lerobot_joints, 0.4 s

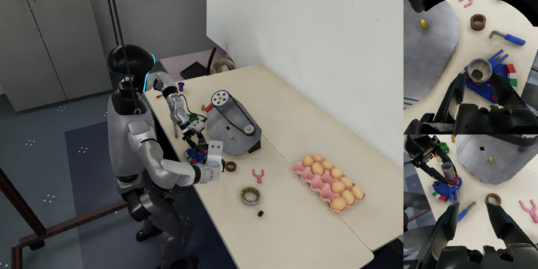R joints -15 -97 36 -14 66 -6 33, 246 -164 77, 39 72 -58, 87 -49 -1, 47. L joints -81 45 -89 -23 -87 25 33, 245 -27 32, 39 -58 -72, -85 -52 -4, 42. Camera -68 -805 863, 28 68 -67, 93 -38 0
{"right_j1.pos": -15.4, "right_j2.pos": -96.7, "right_j3.pos": 35.6, "right_j4.pos": -14.3, "right_j5.pos": 66.1, "right_j6.pos": -6.3, "right_j7.pos": 33.4, "right_grip.pos": 57, "left_j1.pos": -80.6, "left_j2.pos": 45.1, "left_j3.pos": -89.3, "left_j4.pos": -23.1, "left_j5.pos": -87.3, "left_j6.pos": 24.8, "left_j7.pos": 33.1, "left_grip.pos": 52}

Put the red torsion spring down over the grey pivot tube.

{"right_j1.pos": -15.4, "right_j2.pos": -96.7, "right_j3.pos": 35.6, "right_j4.pos": -14.3, "right_j5.pos": 66.1, "right_j6.pos": -6.3, "right_j7.pos": 33.4, "right_grip.pos": 59, "left_j1.pos": -81.5, "left_j2.pos": 45.4, "left_j3.pos": -89.0, "left_j4.pos": -23.5, "left_j5.pos": -89.2, "left_j6.pos": 26.3, "left_j7.pos": 33.8, "left_grip.pos": 0}
